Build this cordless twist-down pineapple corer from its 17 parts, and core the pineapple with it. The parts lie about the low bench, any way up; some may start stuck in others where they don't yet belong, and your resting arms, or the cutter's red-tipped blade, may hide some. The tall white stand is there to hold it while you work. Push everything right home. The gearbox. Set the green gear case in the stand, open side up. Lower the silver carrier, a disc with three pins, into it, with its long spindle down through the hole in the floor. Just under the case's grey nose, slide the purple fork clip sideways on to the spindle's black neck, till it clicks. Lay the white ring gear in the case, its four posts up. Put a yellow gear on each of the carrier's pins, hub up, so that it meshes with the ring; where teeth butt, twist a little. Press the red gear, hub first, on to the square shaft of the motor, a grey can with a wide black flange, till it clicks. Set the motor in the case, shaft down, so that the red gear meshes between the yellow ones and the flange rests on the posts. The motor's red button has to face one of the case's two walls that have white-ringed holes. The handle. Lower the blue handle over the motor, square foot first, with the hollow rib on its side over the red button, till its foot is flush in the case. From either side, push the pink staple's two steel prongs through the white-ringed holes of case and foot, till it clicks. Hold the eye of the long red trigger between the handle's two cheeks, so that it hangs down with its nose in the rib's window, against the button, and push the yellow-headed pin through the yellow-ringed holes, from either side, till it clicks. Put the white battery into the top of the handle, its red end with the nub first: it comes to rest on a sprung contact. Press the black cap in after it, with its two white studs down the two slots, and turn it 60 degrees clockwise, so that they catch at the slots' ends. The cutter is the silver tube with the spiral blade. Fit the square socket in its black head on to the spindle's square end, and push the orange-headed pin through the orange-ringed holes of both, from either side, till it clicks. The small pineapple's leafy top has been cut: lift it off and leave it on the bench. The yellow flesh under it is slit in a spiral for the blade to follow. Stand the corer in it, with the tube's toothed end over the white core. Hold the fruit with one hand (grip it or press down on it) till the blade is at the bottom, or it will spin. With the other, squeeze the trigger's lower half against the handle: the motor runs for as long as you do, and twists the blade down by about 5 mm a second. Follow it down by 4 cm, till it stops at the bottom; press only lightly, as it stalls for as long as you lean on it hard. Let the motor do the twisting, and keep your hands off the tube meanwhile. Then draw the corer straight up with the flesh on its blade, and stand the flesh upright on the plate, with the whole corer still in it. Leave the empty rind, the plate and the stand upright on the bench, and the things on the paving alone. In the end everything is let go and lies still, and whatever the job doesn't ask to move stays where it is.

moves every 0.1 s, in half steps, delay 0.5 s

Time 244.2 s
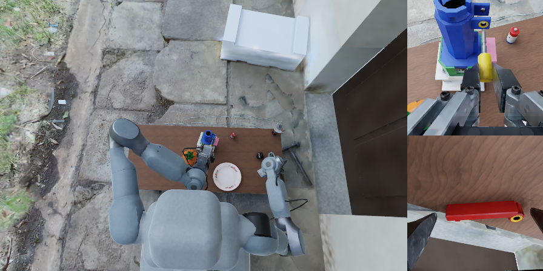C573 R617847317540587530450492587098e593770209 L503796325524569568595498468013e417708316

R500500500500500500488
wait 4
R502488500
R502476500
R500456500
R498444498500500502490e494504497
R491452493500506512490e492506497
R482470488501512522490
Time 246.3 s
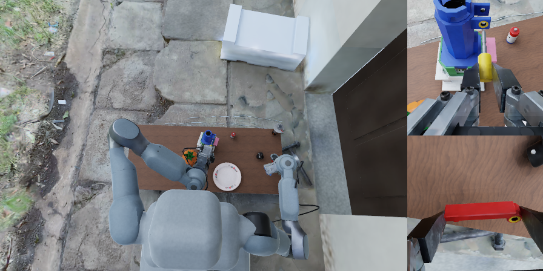C573 R605836310507597524472479594077e596767207 L503796325524569568595498468013e417708316

R478506472496518533490e523466477
R476508471496518533490e533454472
R484508466494516531490
R476508467496516533490
R476506471496518533490e515468476
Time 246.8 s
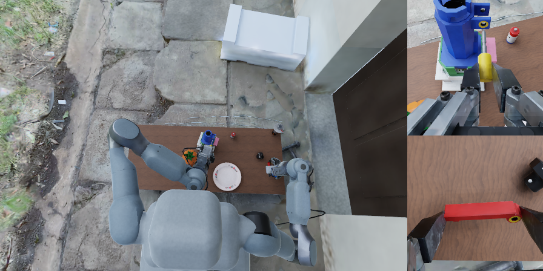C573 R597836304480595523493476597077e600762202 L503796325524569568595498468013e417708316

R474506469496518535490e527456476
R481510464494516531490
R475512465494516533490
R472508469496516535490e510476487
R474506471496516535490e521466487
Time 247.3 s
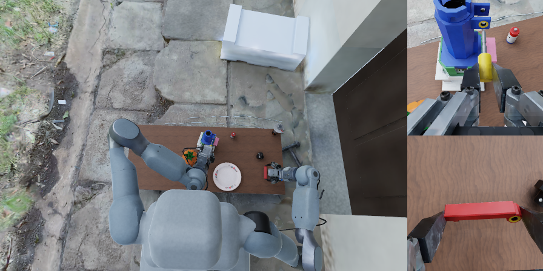C573 R587836299454585527515478596077e603757197 L503796325524569568595498468013e417708316

R490512471494508517490
R489512477496508515490
R482502484499510520490e508486497
R481506480497510523490e512482499
R494510481495504511490
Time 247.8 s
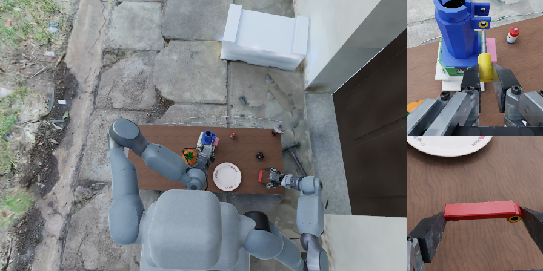C573 R581835294436569532532487594077e605752193 L503796325524569568595498468013e417708316

R494508487497504508490
R491500489500506512490
R488504487498506514490e508490501
R488504487498506512490e512486502
R492506483497506510490
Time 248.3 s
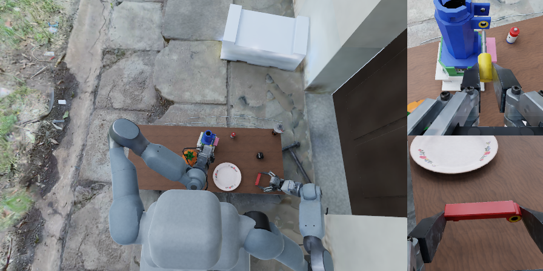C573 R577837289427559536541495591077e607748192 L503796325524569568595498468013e417708316

R492504487497504508490
R497504492
R500502498
hold
hold
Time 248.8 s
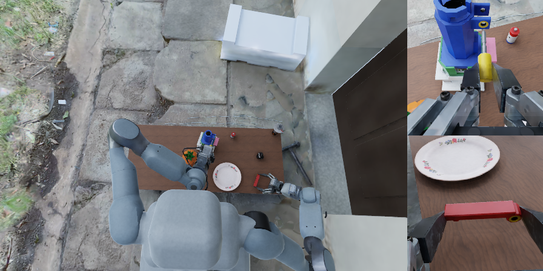C573 R574836288423551540546500589077e608747192 L503796325524569568595498468013e417708316

R498510500
R498518500502502500490
R498522498
R498520498
R498518502e505500505
R498516502502502498490e505498505
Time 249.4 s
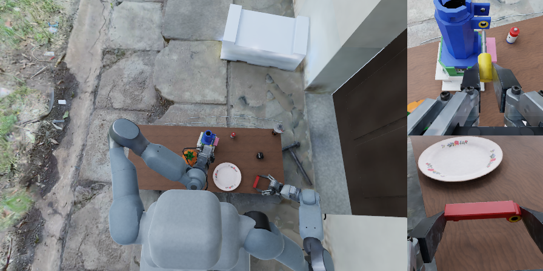C573 R574837287423550540547502588077e607748192 L503796325524569568595498468013e417708316

R502512500
R502510498
R500514498
R500510500
R500504500
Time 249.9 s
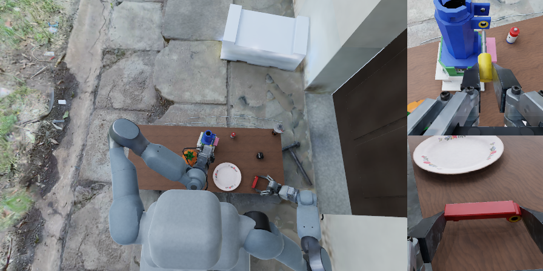C573 R573841287424549541548501588077e606750193 L503796325524569568595498468013e417708316

hold
hold
hold
R498500498500500500515
R500500498500500500515
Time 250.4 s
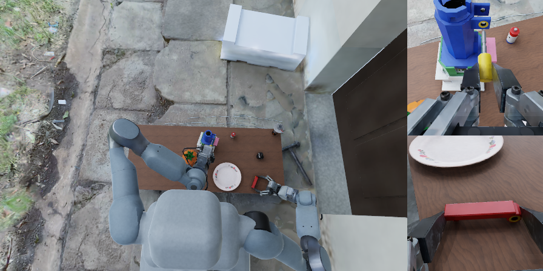C573 R573844287424550542548501587077e606750194 L503796325524569568595498468013e417708316

R500500500500500500512
hold
hold
hold
hold
hold
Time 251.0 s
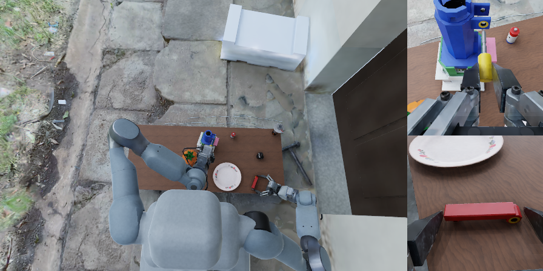C573 R573844287424550542548501588090e606750193 L503796325524569568595498468013e417708316

hold
R511486493
R523472489
R527468487
R523472489
R513484492
R506494497
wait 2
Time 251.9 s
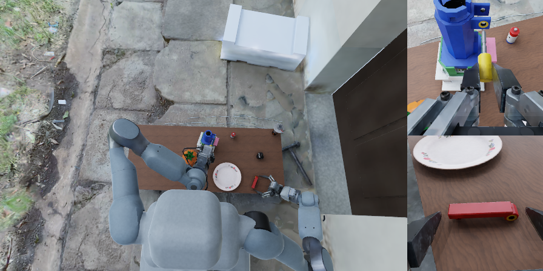C573 R577840285424550542549501587090e607748192 L503796325524569568595498468013e417708316

R500496502489510495460
R498494502479522493460
R494492499475524491460
R494494497473524491478
R494492499474524489490
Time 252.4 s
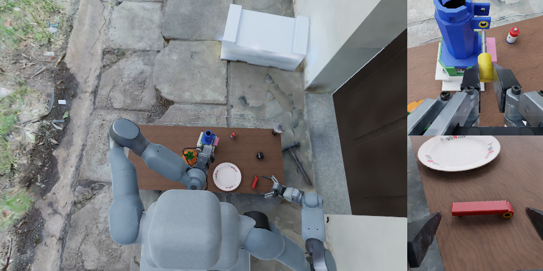C573 R578838284424550542549501587090e609745191 L503796325524569568595498468013e417708316

R494490499474524489500
R492490499475524491500
R492490501475524493500
R492490501475524491500e503478490
R492490503477524491500e503480492
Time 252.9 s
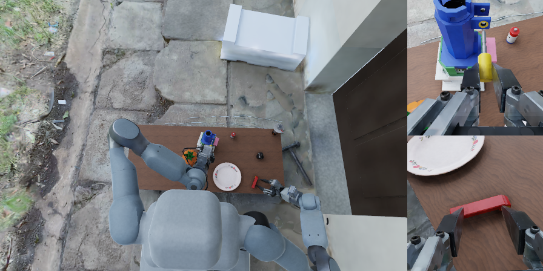C573 R579838285439565544568514572041e609737184 L503796325524569568595498468013e417708316

R492490501477524491500
R494492501475524491500
R492490503475524491500
R493490507477526491500e534470530
R491488509477526491500e580406579
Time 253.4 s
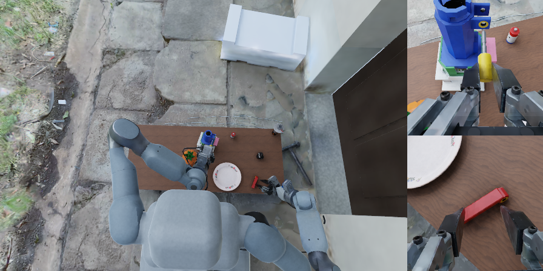C573 R578836285455580539584523550041e609731180 L503796325524569568595498468013e417708316

R495496493472520489500
R494502483470520490500
R497500488470522490500e551426604
R497496492472520489500e539444602
R498496496474522489500
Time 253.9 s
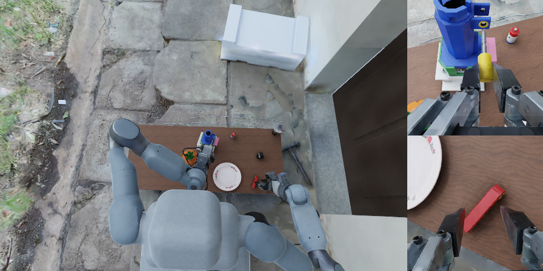C573 R578835287469590531594525524041e612727184 L503796325524569568595498468013e417708316

R498496496474524489500
R498494502474522489500
R499492504474522489500e510460608
R502494504474522489500
R502496502474522489500
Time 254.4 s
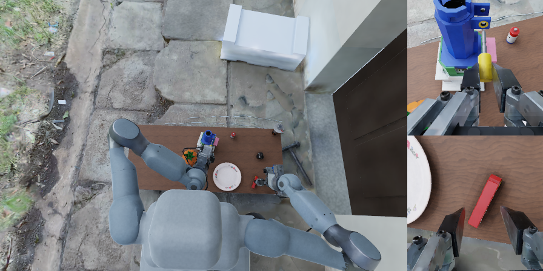C573 R578834285482598510598518494041e628706212 L503796325524569568595498468013e417708316

R506496503474524487500
R506496503474524487500
R504496503474524489500
R507500505485514494500
R509502505e493490521
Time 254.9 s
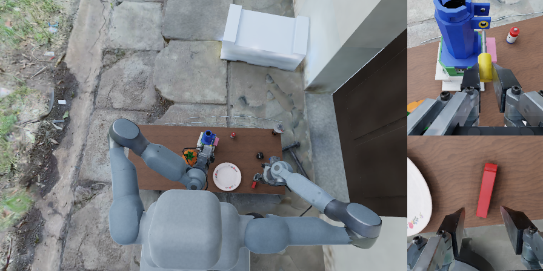C573 R576832285490599489595506469041e630699235 L503796325524569568595498468013e417708316

R506502499
hold
hold
hold
hold
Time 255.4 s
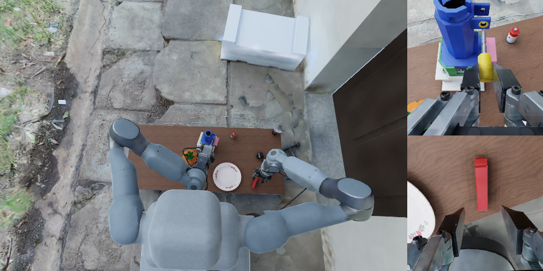C573 R576831285494597475589494454041e627694252 L503796325524569568595498468013e417708316

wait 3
R498510496
R495522495
R497534488
R497538488
R497534488
R499524492
R499518494
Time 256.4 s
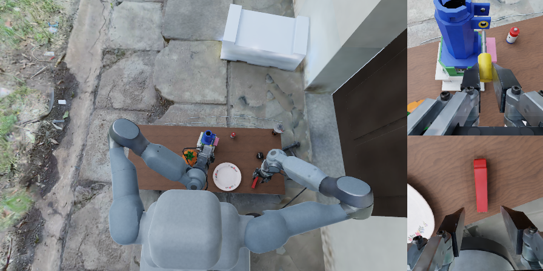C573 R576833285493597475589494454041e626694255 L503796325524569568595498468013e417708316

R500518496
R499518494e502516500
R499516494e502516498
R500512496
R502512498
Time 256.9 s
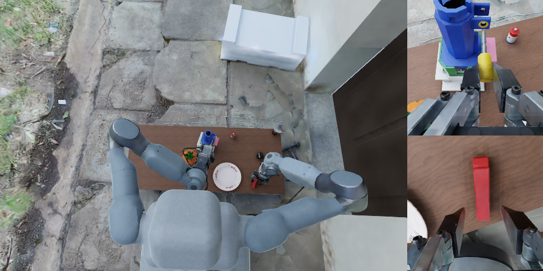C573 R575840283494596474589494454041e625696259 L503796325524569568595498468013e417708316

R500512498
R500508498
R500504498
hold
hold
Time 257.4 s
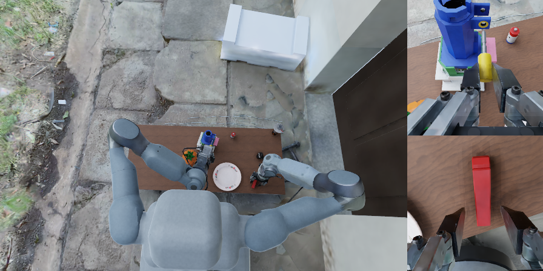C573 R575844282494596474589494454041e624698260 L503796325524569568595498468013e417708316

R500502502502500500465
R500502500502500500465
R500500498500500500476
R500500498500500500491
R500500498500500500491
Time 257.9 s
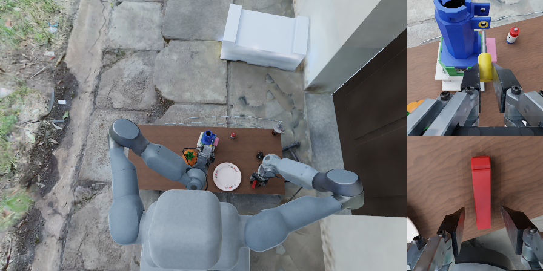C573 R575845282494596474589493454041e624698261 L503796325524569568595498468013e417708316

R500500498500500500491
hold
hold
hold
hold
